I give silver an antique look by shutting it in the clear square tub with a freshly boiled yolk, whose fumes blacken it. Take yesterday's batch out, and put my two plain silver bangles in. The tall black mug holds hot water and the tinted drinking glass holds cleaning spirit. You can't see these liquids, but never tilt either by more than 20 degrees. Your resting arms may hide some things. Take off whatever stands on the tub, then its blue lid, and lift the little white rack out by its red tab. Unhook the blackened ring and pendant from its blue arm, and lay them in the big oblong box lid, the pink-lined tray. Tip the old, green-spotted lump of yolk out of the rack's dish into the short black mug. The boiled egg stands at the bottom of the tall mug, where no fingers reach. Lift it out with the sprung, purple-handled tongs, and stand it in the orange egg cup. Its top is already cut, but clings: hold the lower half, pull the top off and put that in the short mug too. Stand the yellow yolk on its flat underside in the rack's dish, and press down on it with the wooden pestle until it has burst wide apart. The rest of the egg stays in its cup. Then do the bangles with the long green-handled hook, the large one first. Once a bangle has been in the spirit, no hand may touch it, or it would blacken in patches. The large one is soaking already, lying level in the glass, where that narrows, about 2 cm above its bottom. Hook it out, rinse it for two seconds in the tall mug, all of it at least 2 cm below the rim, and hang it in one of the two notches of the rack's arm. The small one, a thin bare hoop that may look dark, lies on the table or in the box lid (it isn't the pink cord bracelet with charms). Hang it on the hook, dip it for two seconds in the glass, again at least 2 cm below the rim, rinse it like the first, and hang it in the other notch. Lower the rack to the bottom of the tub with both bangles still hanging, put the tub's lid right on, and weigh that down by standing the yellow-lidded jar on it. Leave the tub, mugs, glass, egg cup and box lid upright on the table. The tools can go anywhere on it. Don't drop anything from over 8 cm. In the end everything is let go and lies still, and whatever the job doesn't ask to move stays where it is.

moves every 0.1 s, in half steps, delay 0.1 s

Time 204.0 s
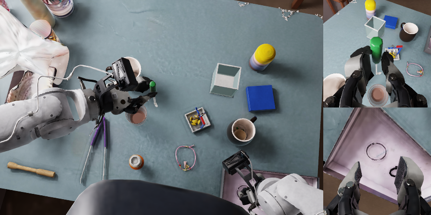C576 R562747245493600507582501557057e619641202 L495695307586539533537497407015e371648251

R501508488491502493500e495512515 L500504498
R501508490493502495500e497512512 L500504498
R501508490493504495500 L500504498
R501506494496502496500
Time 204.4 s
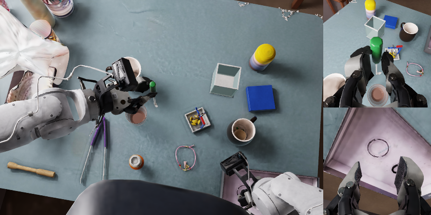C576 R563749242498600502583501555057e619642205 L495695307586540533537497407015e371648251

R500504496
R502502498
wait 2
R500520500
R500534500
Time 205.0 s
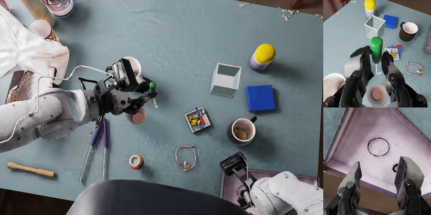C576 R563750243498600502583500555057e618642207 L495695307586540533537497407015e371648251

R500536496
R500522496
R500518496
R500520498
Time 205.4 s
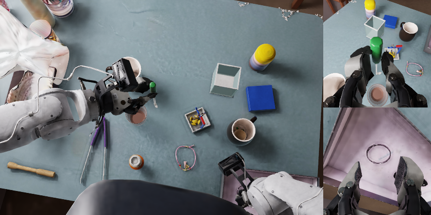C576 R563755242498600502583500555057e617644210 L495695307586540533537497407015e371648251

R500520498
R500516498
R502516498
R502516498
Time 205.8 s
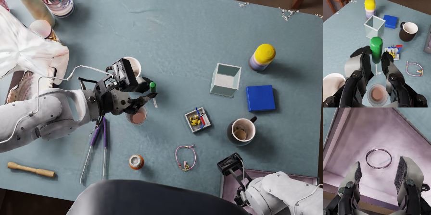C576 R563759242498600502583500555057e617645212 L495695307586540533537497407015e371648251

R500516498
R500510498
R500504498
hold
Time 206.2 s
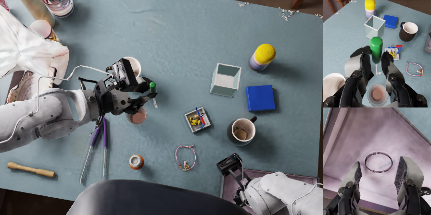C576 R563760242498600502583501555057e616646213 L495695307586540533537497407015e371648251

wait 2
R500502500500500500495
R500500500500500500495
R500500500500500500490
R500500498500500500490
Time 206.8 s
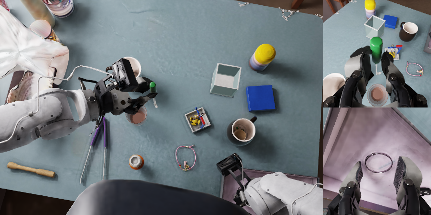C576 R563761242498600502583501555052e616646213 L495695307586540533537497407015e371648251

R500500498500500500490
R500500500500500500490
R500500500500500500490
R500500500500500500490
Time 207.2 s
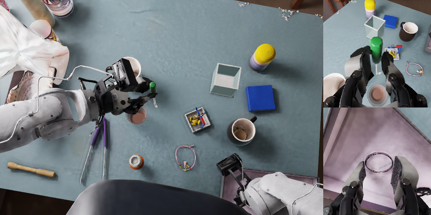C576 R563761242498600501583501555043e616646213 L495695307586540533537497407015e371648251

R500500500500500500495
R500500500500500500495
R500500500500500500495
R500500500500500500505
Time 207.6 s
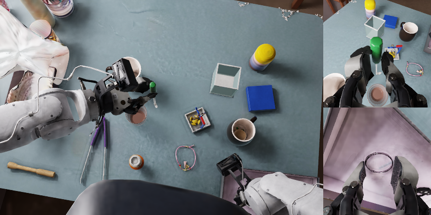C576 R563761242498600501583501555043e617646212 L495695307586540533537497407015e371648251

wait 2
R500478500
R500456500
R482436520511502511500
R463426536522502520500
R453440547527502523500
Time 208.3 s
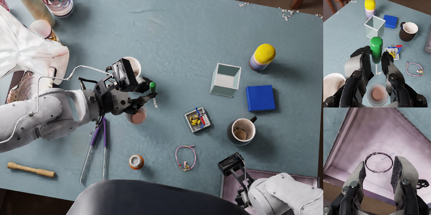C576 R559750245492599508584503555043e618643207 L495695307586540533537497407015e371648251

R447458550527502523500
R461474534518502516500
R459484532518500516500
R450488541520500520500
